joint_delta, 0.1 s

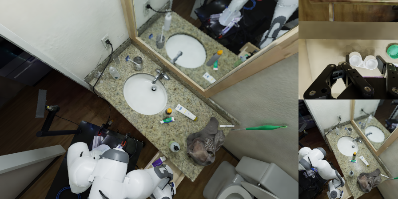R joints -56 35 -31 -130 42 154 -100, 513 -18 -95, 0 0 -100, -93 37 0, 59. Camera 293 329 1001, -8 22 -97, 94 34 0

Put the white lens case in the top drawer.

R490510512505511507492460
